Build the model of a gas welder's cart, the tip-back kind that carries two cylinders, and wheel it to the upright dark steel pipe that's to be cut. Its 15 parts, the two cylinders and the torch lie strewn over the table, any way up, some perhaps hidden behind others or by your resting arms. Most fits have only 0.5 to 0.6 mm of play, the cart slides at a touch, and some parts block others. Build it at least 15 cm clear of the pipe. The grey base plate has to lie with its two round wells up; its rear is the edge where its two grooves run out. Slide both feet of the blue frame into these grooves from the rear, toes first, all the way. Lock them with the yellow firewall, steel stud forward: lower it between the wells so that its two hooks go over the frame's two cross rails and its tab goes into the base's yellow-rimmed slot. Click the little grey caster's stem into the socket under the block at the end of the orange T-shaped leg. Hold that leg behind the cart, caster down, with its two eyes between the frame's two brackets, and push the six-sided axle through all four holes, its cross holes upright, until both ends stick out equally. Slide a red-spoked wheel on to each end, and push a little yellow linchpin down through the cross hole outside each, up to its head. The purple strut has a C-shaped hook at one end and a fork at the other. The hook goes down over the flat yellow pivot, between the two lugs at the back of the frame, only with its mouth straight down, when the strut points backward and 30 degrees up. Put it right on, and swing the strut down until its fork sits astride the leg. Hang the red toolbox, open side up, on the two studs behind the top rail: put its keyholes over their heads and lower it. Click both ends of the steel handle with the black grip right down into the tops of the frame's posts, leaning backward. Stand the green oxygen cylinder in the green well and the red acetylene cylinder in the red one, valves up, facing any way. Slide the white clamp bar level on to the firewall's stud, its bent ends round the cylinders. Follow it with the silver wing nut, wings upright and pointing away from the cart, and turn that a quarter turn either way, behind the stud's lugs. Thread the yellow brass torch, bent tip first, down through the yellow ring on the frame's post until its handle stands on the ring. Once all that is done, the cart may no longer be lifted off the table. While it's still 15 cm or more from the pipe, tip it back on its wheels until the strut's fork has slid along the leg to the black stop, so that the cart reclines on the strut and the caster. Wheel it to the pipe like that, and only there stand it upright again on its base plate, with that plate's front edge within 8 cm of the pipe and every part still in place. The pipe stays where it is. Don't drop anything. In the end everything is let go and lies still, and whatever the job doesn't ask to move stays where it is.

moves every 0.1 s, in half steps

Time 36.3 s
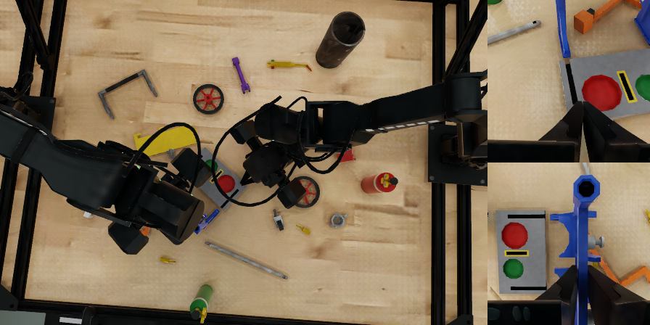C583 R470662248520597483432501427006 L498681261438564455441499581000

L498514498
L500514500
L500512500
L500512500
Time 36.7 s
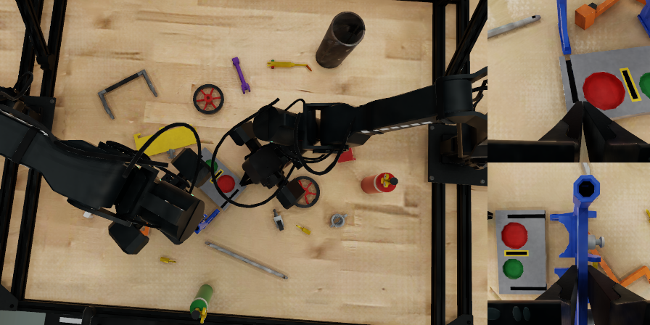C583 R470662248520597483432501427006 L498683260438564455440499580000

L502512500
L502512500
L502508500
L500504500
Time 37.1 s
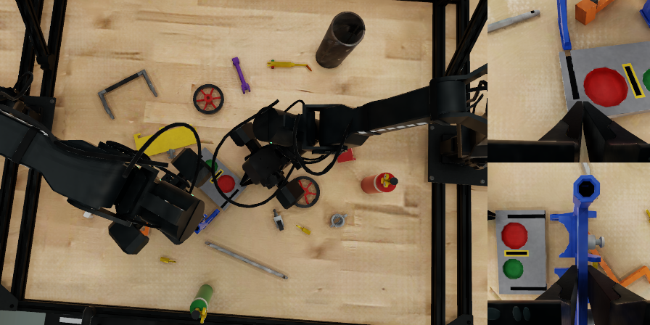C583 R470662248520597483432501427006 L498685260438564455440499580000

hold
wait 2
L500506500
L500510500
L500510500
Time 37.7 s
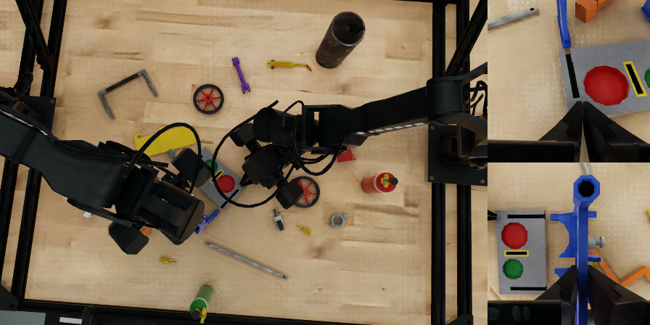C583 R470662248520597483432501427006 L498686260438564455440499580000

L500508500
L500508500
L500510500
L500510500
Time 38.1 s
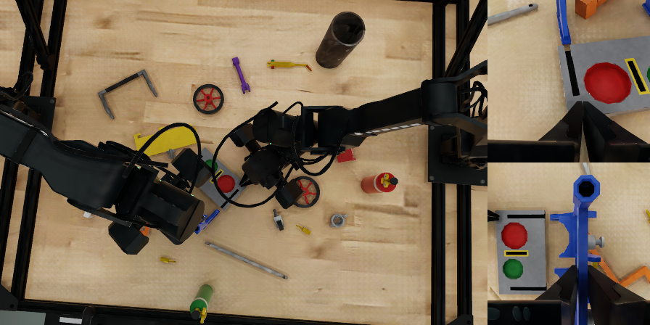C583 R470662248520597483432501427006 L497687260438564455440499580000

L502506500
L502506500
L502506500
L502504500
L502506502
L502504502
hold
L502504500
R504500504 L502504500
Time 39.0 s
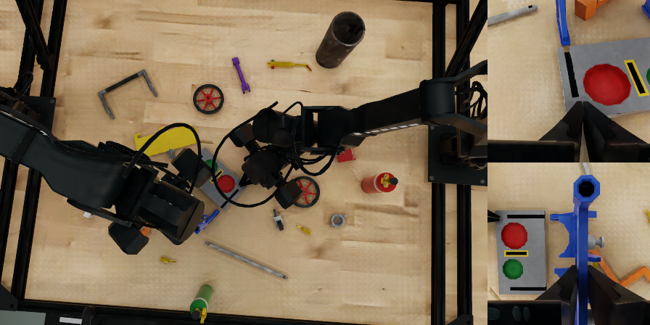C583 R470662248520597483432501427006 L497687260438564455440498580000

R508496503500498500495
R506498502
R504500504
R504500506
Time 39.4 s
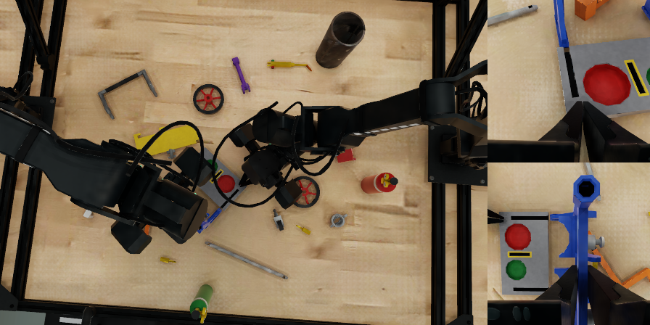C583 R471661248520597483432501426006 L497687260438564455440498580000

R507502508
R507502508
R507502508
R507500508
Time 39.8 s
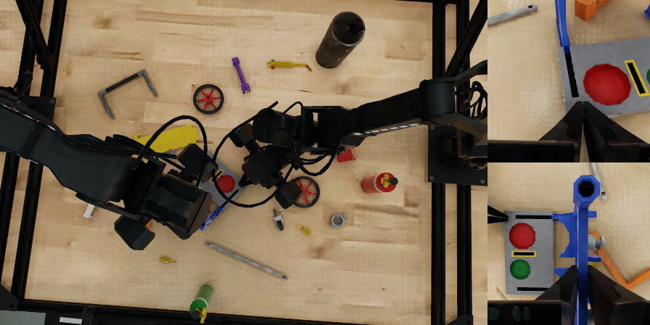C583 R472662250519597483432501426006 L497687260438564455440498580000

R507500508
R506498506
R506500506
R507500508
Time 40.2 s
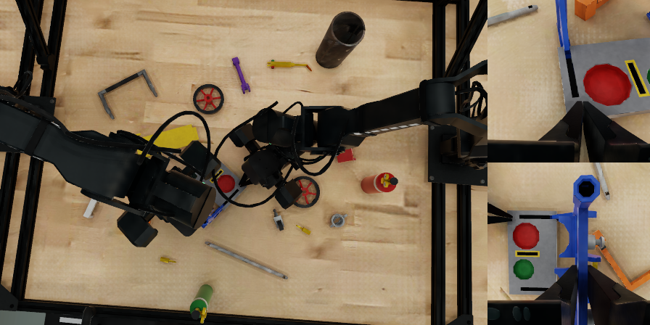C583 R474662251519597483432500426006 L497687260438564455440498580000

R507500510
R507500508
R506500506
R508500505
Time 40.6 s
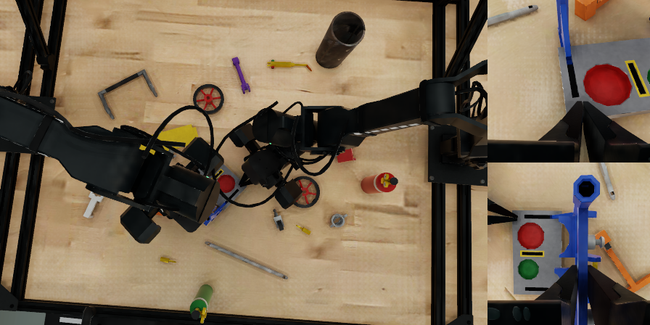C583 R475662252519597483432500426006 L497687260438564455440498580000

R509498507
R507500508
R506500506
R507500508
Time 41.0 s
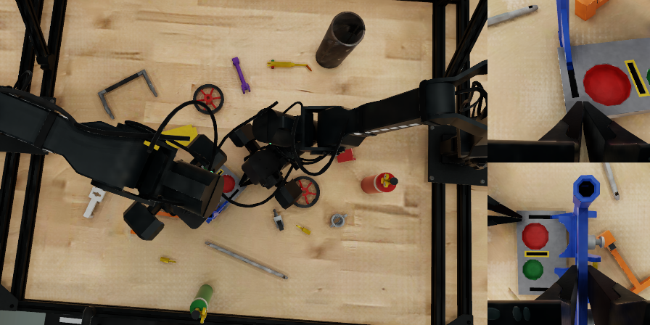C583 R476662253519597482432500426006 L497687260438564455440499580000

R507498508
R507500508
R506500506
R507500508
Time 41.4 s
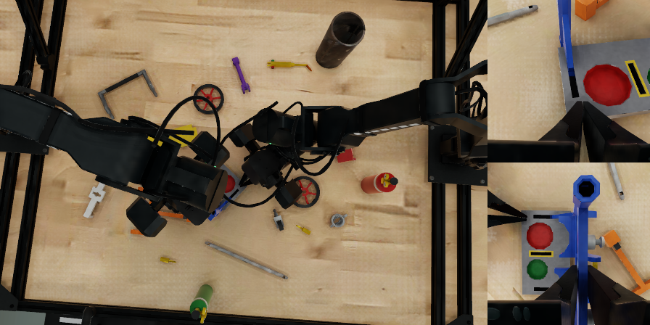C583 R477662255519597483432500426006 L497687260438564455440499580000

R507500508
R506498506
R507500508
R509500507
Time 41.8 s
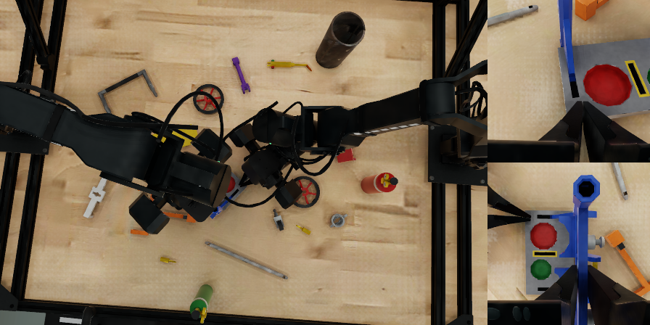C583 R478662256519597482432500426006 L497687260438564455440499580000

R509500507
R506500506
R507500508
R507500508
